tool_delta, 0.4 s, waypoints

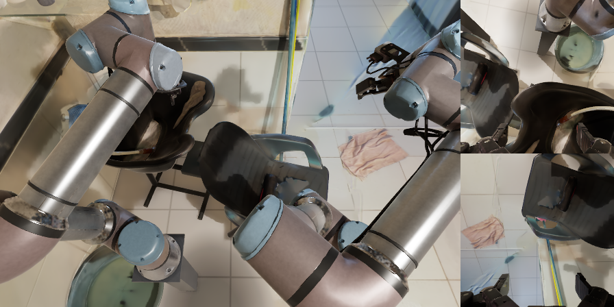R 411 571 558, -1 90 45, -100 -2 2, 88. L -232 593 556, -5 100 0, -99 -5 -15, 88. Camera 1689, -2 84 54, 100 2 0

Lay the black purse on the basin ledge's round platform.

L436377572500505510500
